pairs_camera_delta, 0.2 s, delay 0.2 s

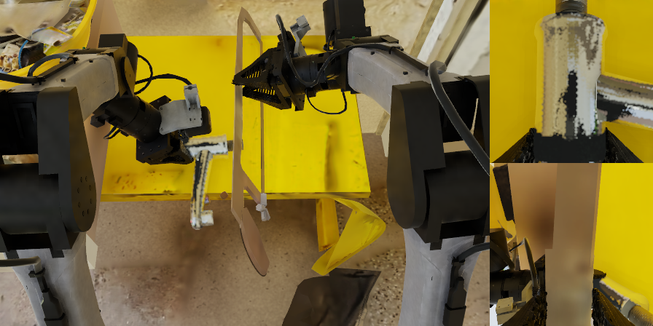R -1 -129 751, -90 7 44, 42 47 78, 33. L -104 -24 799, 52 38 77, 10 86 -49, 42. Camera 709, -1 -49 -87

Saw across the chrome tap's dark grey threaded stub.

R: position x=-13 y=-16 z=-31 rotation rx=+2.7 ry=-10.1 rz=+3.8 grip=-33 | L: position x=-2 y=+2 z=+4 rotation rx=+0.2 ry=-1.4 rz=+0.6 grip=-42
